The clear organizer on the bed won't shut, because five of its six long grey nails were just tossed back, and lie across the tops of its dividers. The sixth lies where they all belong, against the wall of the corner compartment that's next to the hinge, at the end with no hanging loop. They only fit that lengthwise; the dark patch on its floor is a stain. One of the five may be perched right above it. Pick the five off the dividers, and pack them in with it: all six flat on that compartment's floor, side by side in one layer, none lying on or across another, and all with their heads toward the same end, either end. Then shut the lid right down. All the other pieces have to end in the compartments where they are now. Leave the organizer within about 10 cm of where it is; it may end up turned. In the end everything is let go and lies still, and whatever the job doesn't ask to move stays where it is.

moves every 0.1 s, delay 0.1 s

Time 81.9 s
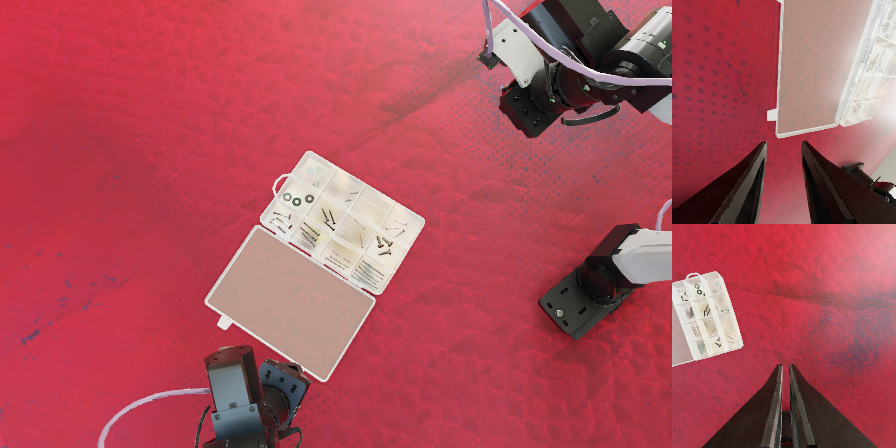C573 R561672344478593530574496567006 L485714256522589539542455579035

L504516512506507498500
L502506514506504499500
L501501513506503499500
L501498511505502499500
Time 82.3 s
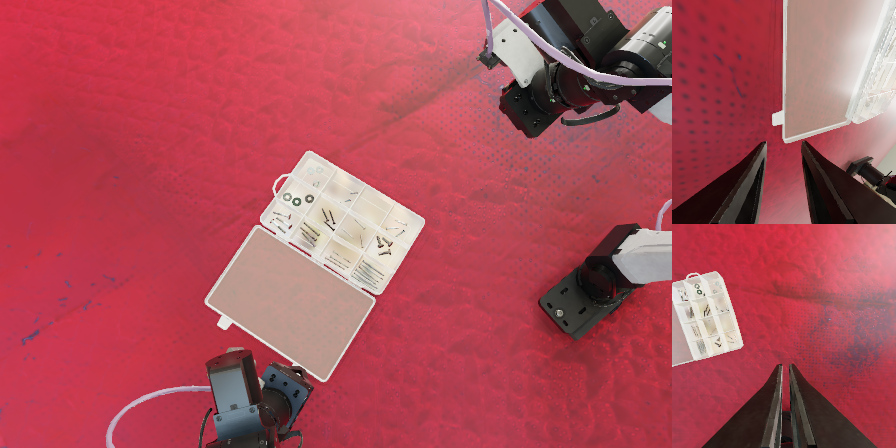C573 R561672344478593530574496567006 L486720256526589539546454576035

L502499509503501498500
L502500507502501498500
L502500506
L502500505
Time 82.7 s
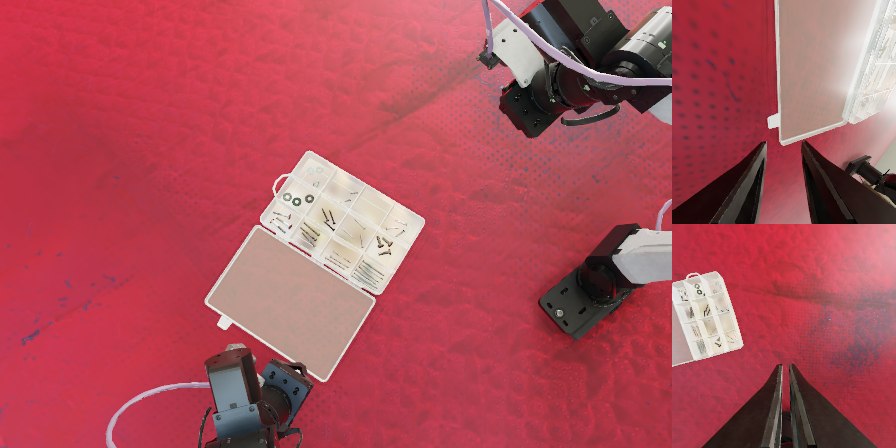C573 R561672344478593530574496567006 L486720257527588540547452574035

L501499504
L500499503
hold
hold
